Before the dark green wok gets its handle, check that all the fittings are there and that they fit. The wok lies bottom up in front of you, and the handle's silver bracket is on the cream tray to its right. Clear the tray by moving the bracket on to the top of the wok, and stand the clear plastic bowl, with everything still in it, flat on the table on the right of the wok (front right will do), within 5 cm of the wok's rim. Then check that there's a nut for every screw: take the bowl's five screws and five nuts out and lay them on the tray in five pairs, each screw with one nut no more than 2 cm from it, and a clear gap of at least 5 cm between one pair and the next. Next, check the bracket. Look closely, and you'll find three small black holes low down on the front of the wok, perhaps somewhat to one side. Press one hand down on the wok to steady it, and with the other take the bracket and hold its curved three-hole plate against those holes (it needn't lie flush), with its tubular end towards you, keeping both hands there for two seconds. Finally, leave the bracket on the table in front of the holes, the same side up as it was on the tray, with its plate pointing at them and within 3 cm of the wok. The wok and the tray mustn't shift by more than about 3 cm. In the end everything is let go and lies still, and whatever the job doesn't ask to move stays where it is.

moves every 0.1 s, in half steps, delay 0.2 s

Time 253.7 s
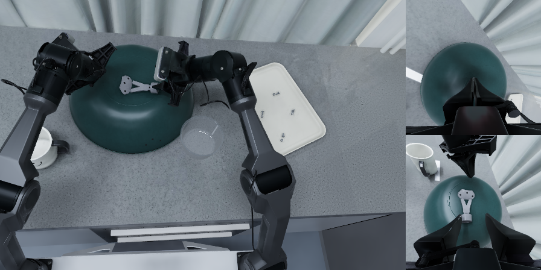C565 R497676361434570527510473596050 L460683366514585551567454558000

R486480491499498511500 L492442470
R484480492499498511500 L492446474
R485480490499498511500 L493448477
R485480490499498511500 L493448477
R485480490499498511500 L493448477
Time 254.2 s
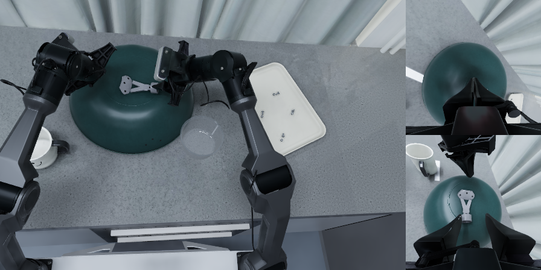C565 R497676361434570527510473596050 L460683365514585550567455558000

R485480490499498511500 L493450477
R485480490499498511500 L493448477
R487482494500500509500 L493448477
R491484496501500507500 L493448477
R495486497 L493448477
R496490498 L493448477
R496492498 L495458482
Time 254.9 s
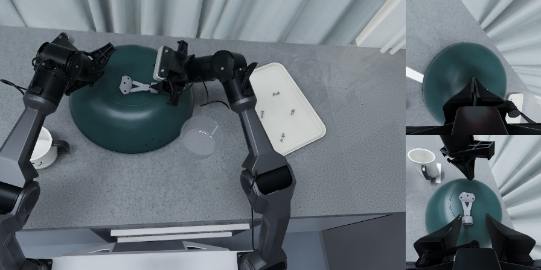C565 R495675360432569526511474596050 L460682365514585550567455558000

R496492498 L499476488
R496490500 L500492496
R496490500
R496490500
R496490500
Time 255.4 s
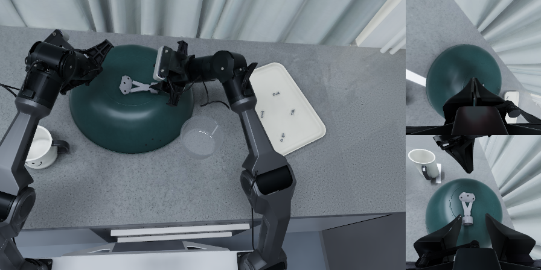C565 R495675360432569526511474596050 L459676362514584553567453557000

R496490500
R492508498497498501500 L500518500496500500500
R487528498494494499500 L500534500
R487540498493496497500 L500548500
R491548500491496496500 L501554503496500500500
R496548500491498496500 L503548504496500500500
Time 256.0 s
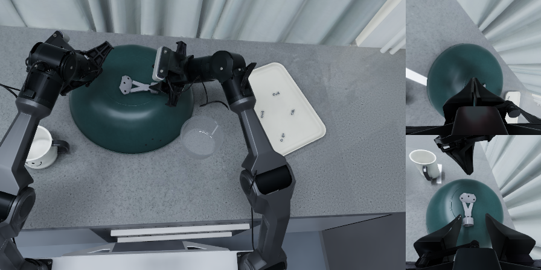C565 R494678360432569523509476597050 L459681362513585551568455558000

R499548502491500496500 L503544504
R499534502495500497500 L502548501497500501500
R499522502 L502552501496500500500
R498512499498498499460 L502550501
R498510499498498499460 L502548501496500500500
